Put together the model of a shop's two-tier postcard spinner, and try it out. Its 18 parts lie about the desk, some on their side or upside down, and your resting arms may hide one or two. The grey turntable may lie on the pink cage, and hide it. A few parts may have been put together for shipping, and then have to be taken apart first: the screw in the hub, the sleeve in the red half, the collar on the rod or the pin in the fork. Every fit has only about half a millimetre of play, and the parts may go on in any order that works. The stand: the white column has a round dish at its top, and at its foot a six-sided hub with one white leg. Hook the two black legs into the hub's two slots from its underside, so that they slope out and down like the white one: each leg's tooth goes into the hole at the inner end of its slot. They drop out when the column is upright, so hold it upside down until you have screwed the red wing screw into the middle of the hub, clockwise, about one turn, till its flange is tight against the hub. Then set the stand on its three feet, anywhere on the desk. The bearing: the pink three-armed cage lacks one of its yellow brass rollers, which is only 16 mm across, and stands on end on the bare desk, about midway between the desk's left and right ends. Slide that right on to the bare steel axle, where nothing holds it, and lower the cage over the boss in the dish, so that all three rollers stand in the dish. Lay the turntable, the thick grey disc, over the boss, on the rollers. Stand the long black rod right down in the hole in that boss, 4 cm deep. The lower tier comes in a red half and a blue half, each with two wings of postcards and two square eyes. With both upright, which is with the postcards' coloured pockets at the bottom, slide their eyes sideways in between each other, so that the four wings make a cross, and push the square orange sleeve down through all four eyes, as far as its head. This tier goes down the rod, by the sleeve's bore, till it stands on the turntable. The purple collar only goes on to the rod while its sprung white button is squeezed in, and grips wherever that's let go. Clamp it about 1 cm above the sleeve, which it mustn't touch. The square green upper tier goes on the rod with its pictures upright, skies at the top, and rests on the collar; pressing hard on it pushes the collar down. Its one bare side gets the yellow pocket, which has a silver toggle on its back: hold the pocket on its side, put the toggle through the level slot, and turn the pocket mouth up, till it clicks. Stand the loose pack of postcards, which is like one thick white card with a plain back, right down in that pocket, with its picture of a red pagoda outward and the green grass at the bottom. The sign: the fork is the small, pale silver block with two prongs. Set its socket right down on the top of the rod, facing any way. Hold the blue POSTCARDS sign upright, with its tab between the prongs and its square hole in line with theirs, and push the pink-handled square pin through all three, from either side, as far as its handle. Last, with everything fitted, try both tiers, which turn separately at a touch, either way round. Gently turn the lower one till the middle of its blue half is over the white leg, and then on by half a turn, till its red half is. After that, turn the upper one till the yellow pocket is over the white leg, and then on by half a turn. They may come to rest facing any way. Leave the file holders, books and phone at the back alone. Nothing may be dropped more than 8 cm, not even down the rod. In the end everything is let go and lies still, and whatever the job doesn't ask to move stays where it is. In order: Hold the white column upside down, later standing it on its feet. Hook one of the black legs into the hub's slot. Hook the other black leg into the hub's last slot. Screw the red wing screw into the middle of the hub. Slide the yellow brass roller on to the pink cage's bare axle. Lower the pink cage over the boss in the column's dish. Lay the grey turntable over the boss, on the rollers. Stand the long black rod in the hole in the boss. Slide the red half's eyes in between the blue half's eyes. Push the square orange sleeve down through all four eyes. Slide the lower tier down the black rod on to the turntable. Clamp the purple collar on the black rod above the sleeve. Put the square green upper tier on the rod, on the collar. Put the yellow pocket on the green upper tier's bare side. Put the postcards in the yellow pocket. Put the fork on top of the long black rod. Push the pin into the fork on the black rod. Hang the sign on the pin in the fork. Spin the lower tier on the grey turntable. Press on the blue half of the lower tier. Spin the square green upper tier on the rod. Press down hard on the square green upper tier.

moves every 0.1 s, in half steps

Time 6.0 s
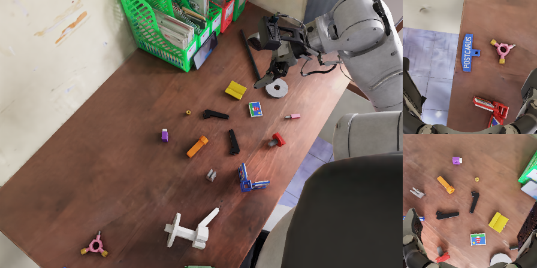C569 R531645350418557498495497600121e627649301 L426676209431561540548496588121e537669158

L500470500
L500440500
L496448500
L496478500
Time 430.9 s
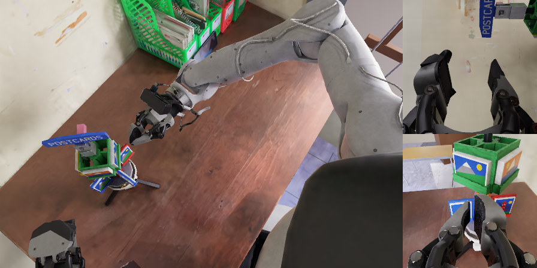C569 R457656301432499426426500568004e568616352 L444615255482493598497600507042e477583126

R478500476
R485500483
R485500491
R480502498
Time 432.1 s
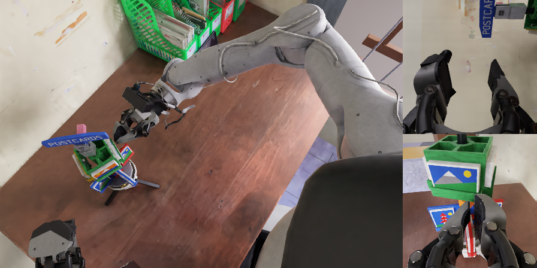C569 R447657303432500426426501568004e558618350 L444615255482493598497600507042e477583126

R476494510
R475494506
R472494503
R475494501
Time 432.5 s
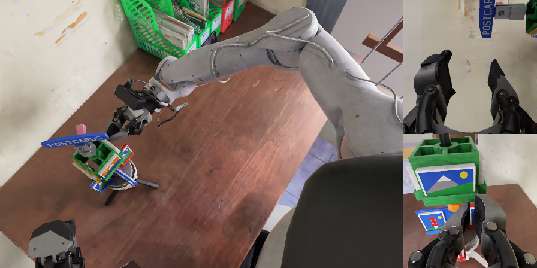C569 R442657305432500426426500568004e554619349 L444615255482493598497600507042e477583126

R476494499
R470494497
R475494497
R475496494
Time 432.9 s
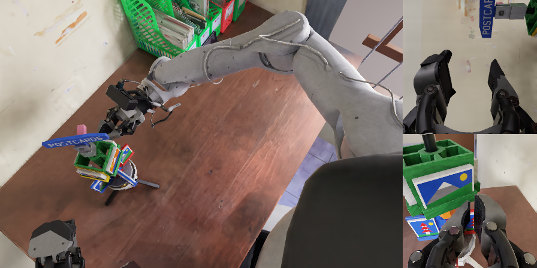C569 R438656304432500426426500568004e550619347 L444615255482493598497600507042e477583126

R473496491e470492490
R478496490e474490492
R478496488
R476498484
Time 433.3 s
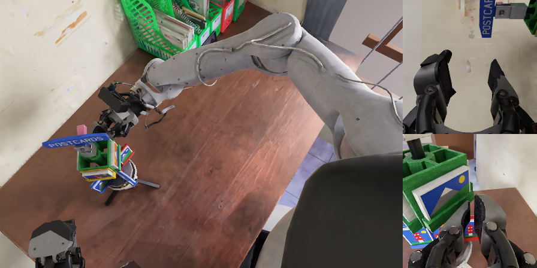C569 R433656302432499426426500568004e545619345 L444615255482493598497600507042e477583126

R480498486
R483498484
R482498483
R483498480
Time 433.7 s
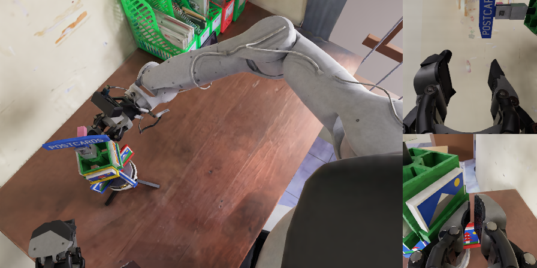C569 R430656300432500426426500568004e543619344 L444615255482493598497600507042e477583126

R496498493
R505498509
R509498515
R510498513
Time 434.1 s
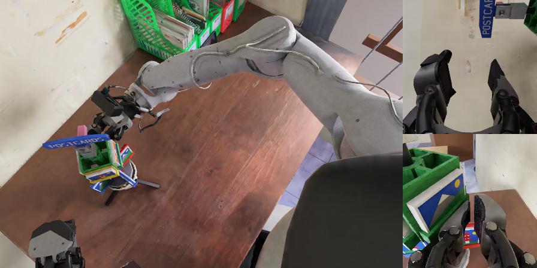C569 R431656301432500427427500568004e543619344 L444615255482493598497600507042e477583126

R509498511
R509498511
R507498512e502486503
R506498510e499486503
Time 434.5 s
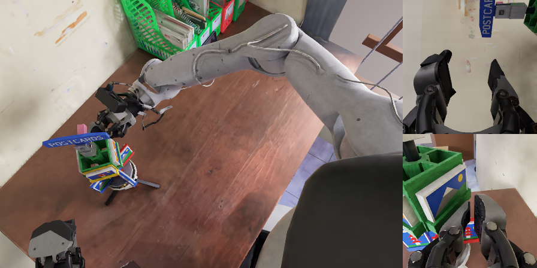C569 R433656303432499426426500568004e544618345 L444615255482493598497600507042e477583126

R504498507
R502496508
R505498509
R505498509
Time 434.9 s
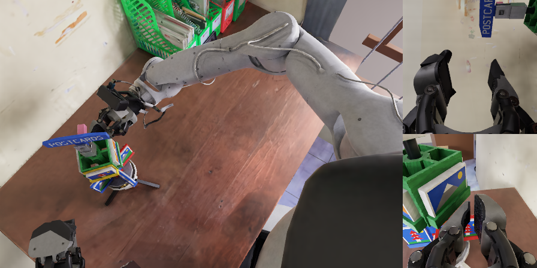C569 R433656304432499426426500568004e544617345 L444615255482493598497600507042e477583126

R505498509
R505498509
R505498509
R504498510
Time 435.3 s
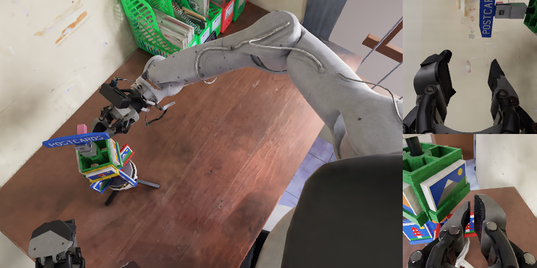C569 R434656305432499426426500568004e545617345 L444615255482493598497600507042e477583126

R504498510
R504498510
R502498508
R500498504e497486502
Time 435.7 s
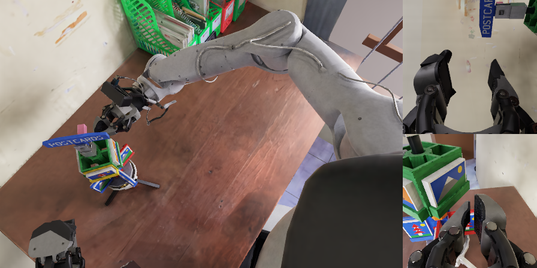C569 R435656307432499426426501568004e546617346 L444615255482493598497600507042e477583126

Re496488500
hold
hold
hold
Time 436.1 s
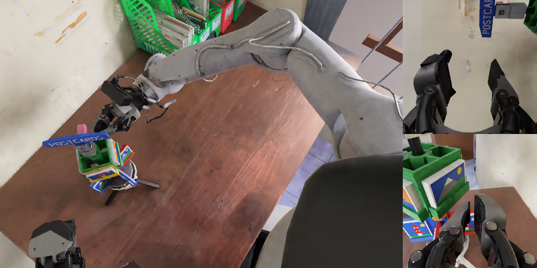C569 R435656307432499426426500568004e545616346 L444615255482493598497600507042e477583126

hold
hold
hold
hold
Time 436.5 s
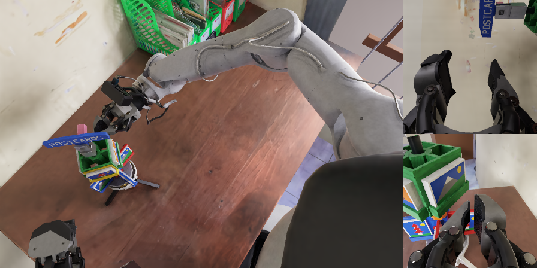C569 R435656307432499426426500568004e545616346 L444615255482493598497600507042e477583126

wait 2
R504496502503498501500e502494503
R514490508e503482505
R527480517504494502500e508466509
R538474528506490501500e512454512
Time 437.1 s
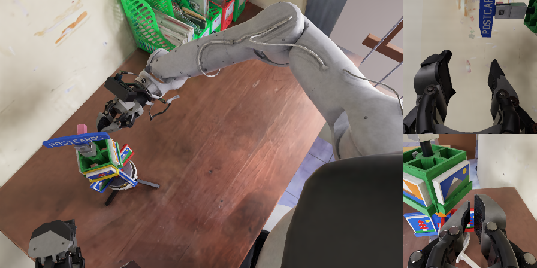C569 R439653309435500424424498565004e546611347 L444615255482493598497600507042e477583126

R546466540504492500500e517446513
R556462553504494500500e526438515
R565458561e532436513
R565456568501500497500e535438511
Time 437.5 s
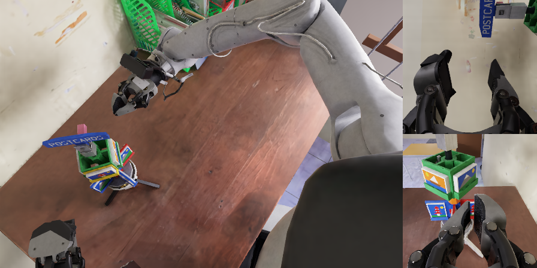C569 R450645319438501422422497562004e551600349 L444615255482493598497600507042e477583126

R565456568497502495500e539444509
R561460566497504495500e536452506
R554464558496504498500e534462505
R542472545496504498500e527472502
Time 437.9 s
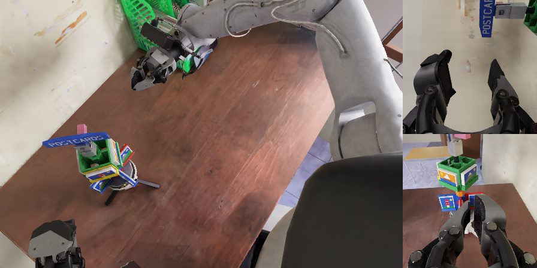C569 R462638331436500423423501564004e557591350 L444615255482493598497600507042e477583126

R526484526e517484501
R512494509e510494501
R504500500
hold
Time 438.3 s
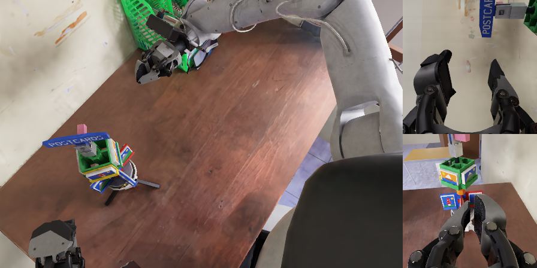C569 R464636334436500424424502564004e558590350 L444615255482493598497600507042e477583126

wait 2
R491524470500496500500e482506497
R476578404504488502500e437522485
R475622344501480502500e403540473
R489612352496480498500e415542472
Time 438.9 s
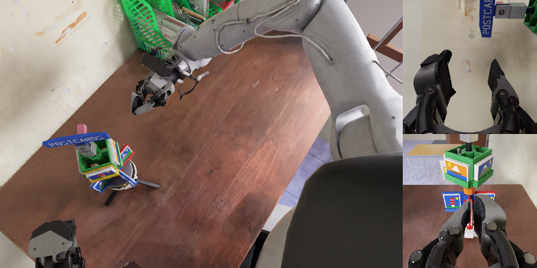C569 R460651315441500419419498559004e549593348 L444615255482493598497600507042e477583126

R501560422497488495500e457526484
R503518477
hold
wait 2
R491502489
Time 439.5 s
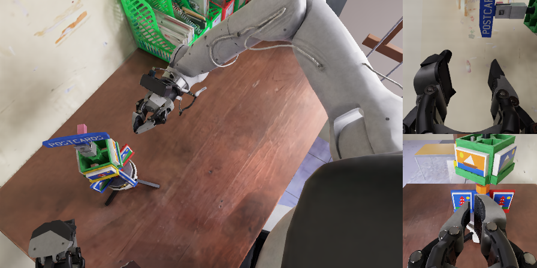C569 R460655308444500417417500556004e544596346 L444615255482493598497600507042e477583126

R486502481
R483500475
R483500473e500510500
R483502473e501512502
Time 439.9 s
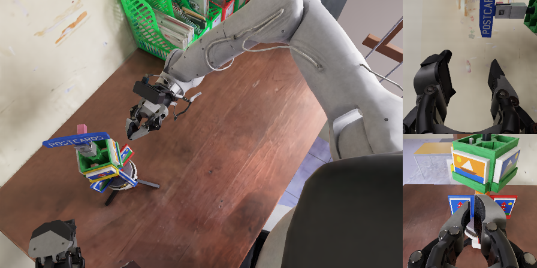C569 R456656304444501417417500556004e542597345 L444615255482493598497600507042e477583126

R484500474497502502500
R484502474
R490502480
R487500487
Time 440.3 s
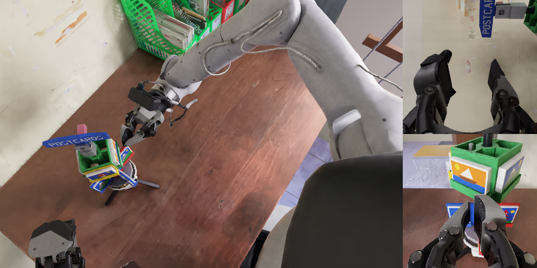C569 R453656300444499417417500556004e541598345 L444615255482493598497600507042e477583126

R483502492
R481502500
R483502510
R483500515
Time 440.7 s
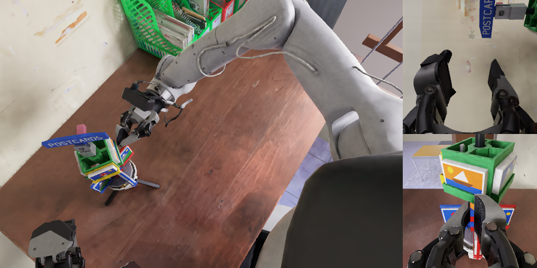C569 R450656301444499417417500556004e538599343 L444615255482493598497600507042e477583126

R482500513
R495500515
R505500516
R510502517
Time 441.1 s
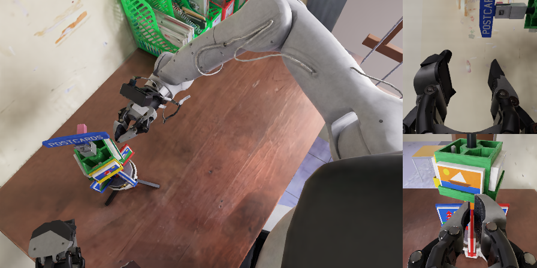C569 R449655303444499417417500556004e538600343 L444615255482493598497600507042e477583126

R512502519e519508512
R510502517e519508512
R508500516
R507500512
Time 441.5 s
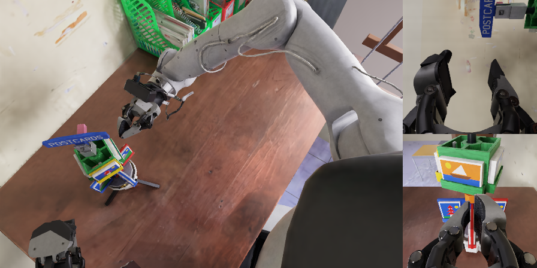C569 R451656306444499417417500556004e541601345 L444615255482493598497600507042e477583126

R507500512
R506500510
R506500510
R506500510
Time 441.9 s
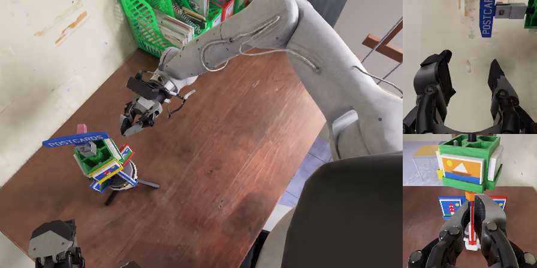C569 R452656307444499417417500556004e542601345 L444615255482493598497600507042e477583126

R506500510
R505500511
R505500511e514508508
R506500510e514508508
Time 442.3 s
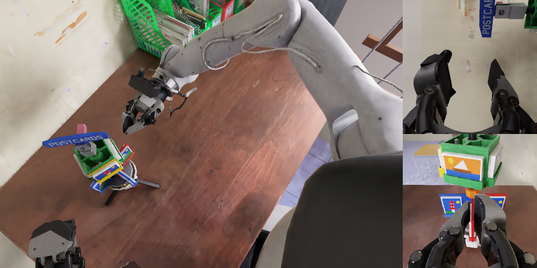C569 R453656309444499417417500556004e543602346 L444615255482493598497600507042e477583126

R505498511
R505500509
R505500509
R505500509
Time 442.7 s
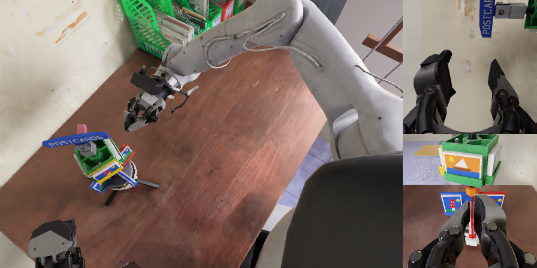C569 R454656310444499417417500556004e544602347 L444615255482493598497600507042e477583126

R504500507
R502500503
hold
hold
hold
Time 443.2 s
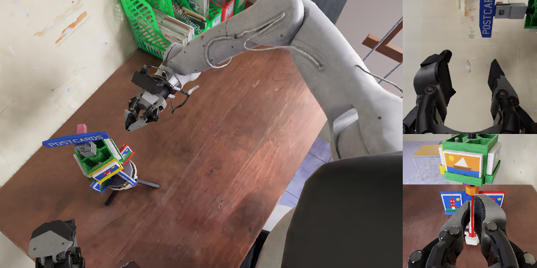C569 R455656311444499417417500556004e545602347 L444615255482493598497600507042e477583126

R509490515500500500540
R518480529500500500540
R521474539501500502540
R523472537501500502525
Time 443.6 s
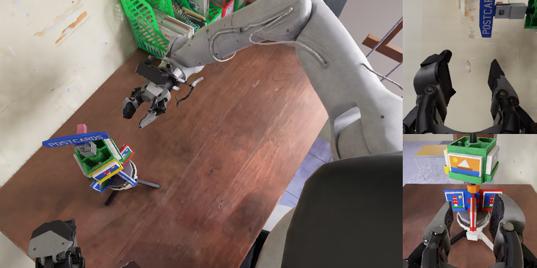C569 R458652316445499417417500555051e548600348 L444615255482493598497600507042e477583126

R521472539500502500513
R520472537
R513484520
R504494507
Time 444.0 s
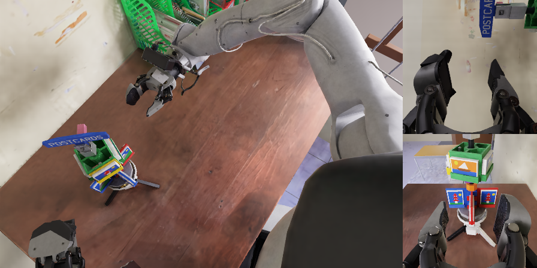C569 R461649322444499417417500556059e552598350 L444615255482493598497600507042e477583126

hold
hold
hold
hold
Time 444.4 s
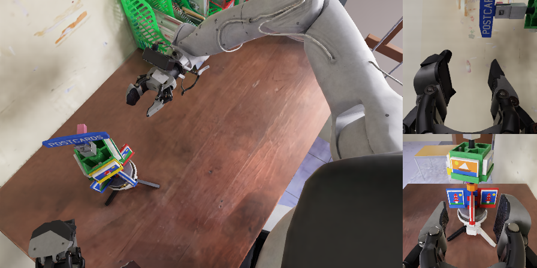C569 R462648321444499417417500556059e552598350 L444615255482493598497600507042e477583126

hold
hold
hold
hold
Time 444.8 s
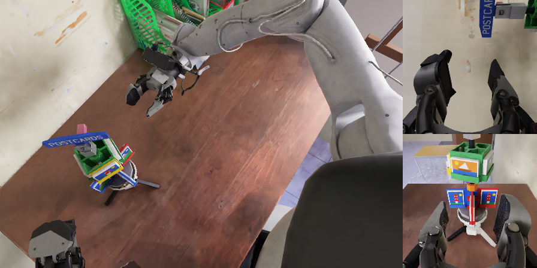C569 R462648321444499417417500556059e552598350 L444615255482493598497600507042e477583126

hold
hold
hold
hold
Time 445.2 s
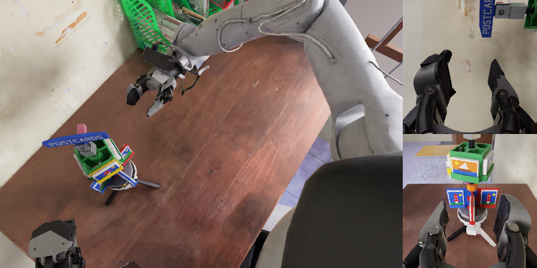C569 R462648321444499417417500556059e552598350 L444615255482493598497600507042e477583126

done
